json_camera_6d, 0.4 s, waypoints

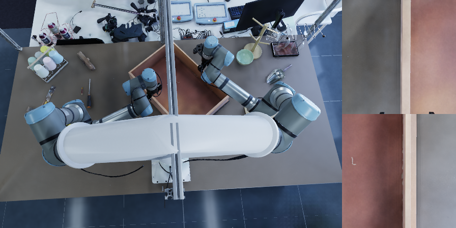R 237 -322 1605, 1 31 95, 74 -64 20, 60. L -118 -121 1541, 1 30 95, 74 -64 20, 61. Camera 1633, 0 -31 -95
{"right": {"position": [0.237, -0.322, 1.605], "rotation": [-0.670, -0.704, 0.235, 0.742, -0.640, 0.197], "gripper": 0.060}, "left": {"position": [-0.118, -0.121, 1.541], "rotation": [-0.668, -0.708, 0.229, 0.744, -0.638, 0.196], "gripper": 0.061}}

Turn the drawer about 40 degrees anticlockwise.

{"right": {"position": [0.237, -0.322, 1.603], "rotation": [-0.671, -0.704, 0.235, 0.742, -0.641, 0.197], "gripper": 0.060}, "left": {"position": [-0.118, -0.122, 1.539], "rotation": [-0.668, -0.708, 0.230, 0.744, -0.638, 0.197], "gripper": 0.060}}
